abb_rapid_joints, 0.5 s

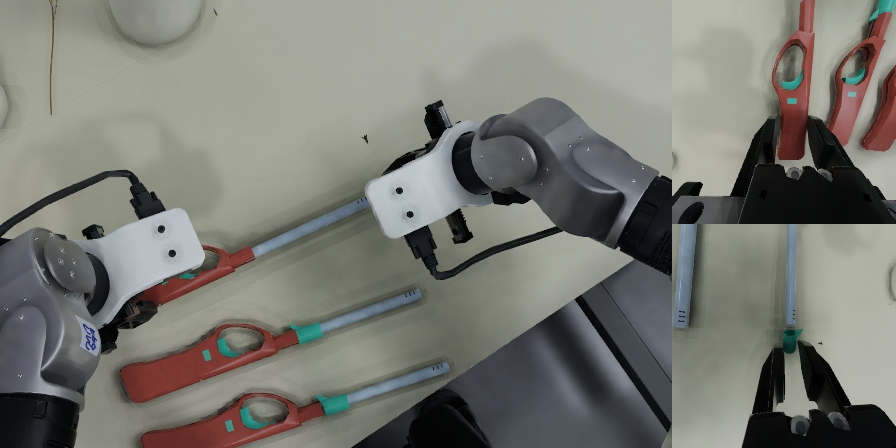R joints -43 -68 39 1 12 14 48, 312 -174 23, 34 43 -84, 94 -11 33, 13. L joints -91 34 -78 37 -18 24 -69, 348 57 35, -2 -25 -97, -99 13 -2, 29. Camera 157 -11 827, 19 -12 -97, -54 -84 0
T_ROB_R: MoveAbsJ [-42.6,-67.6,39.4,1.0,12.4,13.8,47.8], vmax, fine, tool0;
T_ROB_R: g_MoveTo 13.1;
T_ROB_L: MoveAbsJ [-91.4,34.3,-77.9,36.5,-18.0,24.4,-69.4], vmax, fine, tool0;
T_ROB_L: g_MoveTo 29.1;

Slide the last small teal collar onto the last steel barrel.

T_ROB_R: MoveAbsJ [-42.8,-66.2,39.8,-0.5,11.8,15.9,46.2], vmax, fine, tool0;
T_ROB_R: g_MoveTo 0.4;
T_ROB_L: g_MoveTo 17.0;
